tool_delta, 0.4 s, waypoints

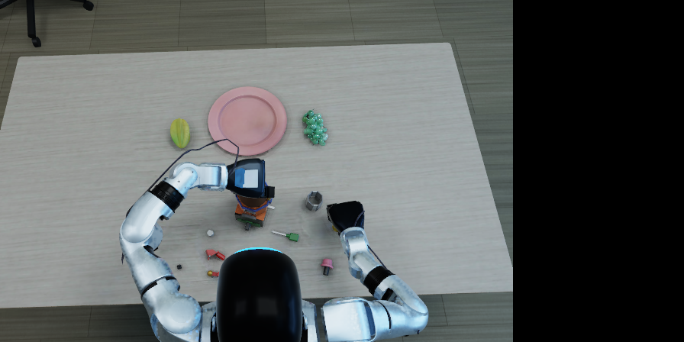R 209 1043 267, -23 97 -12, -38 2 93, 25, tips -52 67 119, -50 98 126, -62 41 42. L -24 877 320, 6 96 26, 96 2 -29, 38, tips 7 63 133, 8 107 130, 45 43 58. Camera 1082, -1 92 38, 100 1 0

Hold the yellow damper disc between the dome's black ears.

R506502475498501501475i500500500 L500500500500500500506t500501500
